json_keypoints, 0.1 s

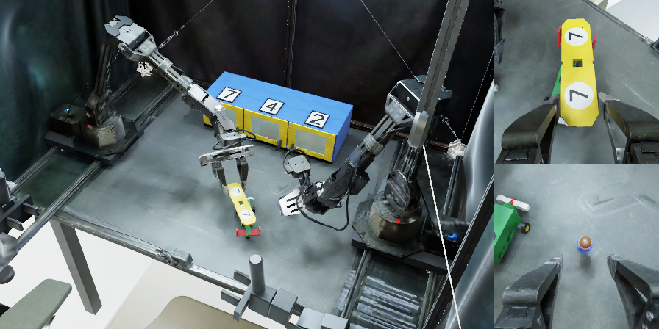R -49 -198 61, 45 54 -71, 77 -64 1, 46. L -97 -46 90, -58 -51 -63, -70 72 5, 40. Camera -963 -468 1076, 67 30 -68, 41 -91 0
{"right": {"points": [-103.4, -261.9, 146.7, -74.1, -176.7, 60.9, -23.7, -218.7, 61.6]}, "left": {"points": [-27.4, 15.4, 166.2, -117.3, -25.1, 91.5, -75.8, -67.8, 88.5]}}

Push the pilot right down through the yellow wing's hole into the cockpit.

{"right": {"points": [-103.3, -262.1, 146.6, -74.2, -176.6, 60.8, -23.3, -219.0, 61.4]}, "left": {"points": [-1.5, -9.2, 152.9, -88.1, -53.1, 81.8, -76.8, -70.1, 81.3]}}
